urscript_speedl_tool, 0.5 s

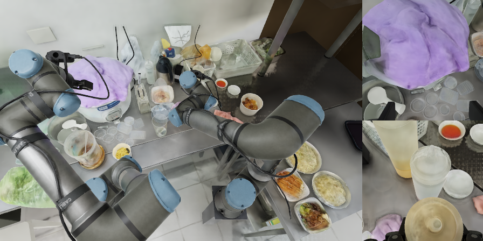R 104 899 739, 22 87 45, 91 -1 -42, 55. L -409 637 546, -3 87 49, 100 2 2, 88. Camera 1070, 2 85 53, 100 -2 0

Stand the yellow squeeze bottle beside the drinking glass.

speedl(in_tool([-0.191, -0.041, -0.112, 0.00, 0.00, 0.00]), a=5) # right
rq_move(212) # right
speedl(in_tool([0.000, 0.000, 0.000, 0.00, 0.00, 0.00]), a=5) # left
rq_move(0) # left
